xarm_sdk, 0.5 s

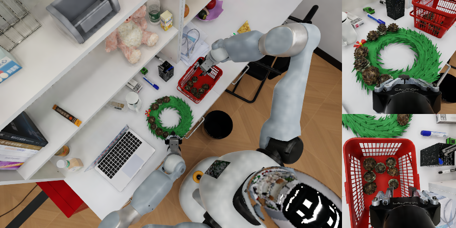R 491 -396 122, 26 9 -96, 96 -1 26, 40. L 365 -54 38, 47 -48 -74, -71 -71 1, 0. Camera 223 118 1227, 18 -20 -96, -73 -68 0
right.set_servo_cartesian([490.6, -396.0, 122.3, 164.7, -5.3, 90.9])
right.set_gripper_position(333)
left.set_servo_cartesian([365.5, -54.1, 38.5, 179.5, -42.0, -44.6])
left.set_gripper_position(0)

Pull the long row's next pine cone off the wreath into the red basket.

right.set_servo_cartesian([510.6, -271.2, 161.6, 172.4, -5.8, 80.4])
right.set_gripper_position(421)
